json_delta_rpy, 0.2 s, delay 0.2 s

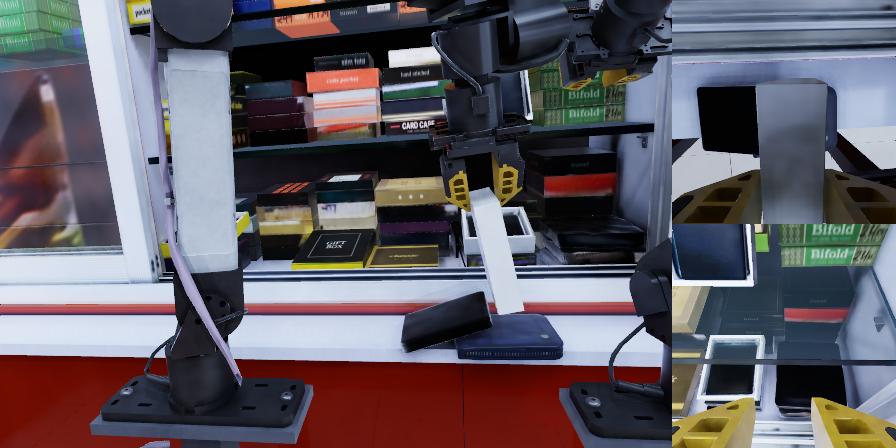R 234 -211 283, 86 -1 -50, 0 -100 0, 28. L 150 -68 157, 22 -10 -97, -3 -99 9, 27. Camera -409 8 257, 96 17 -21, 15 -99 -8

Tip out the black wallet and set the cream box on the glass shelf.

{"left": {"position": {"x": -0.3, "y": 4.3, "z": -2.6}, "rotation": {"roll": 0.1, "pitch": 0.0, "yaw": -0.2}, "grip": 0.27}}
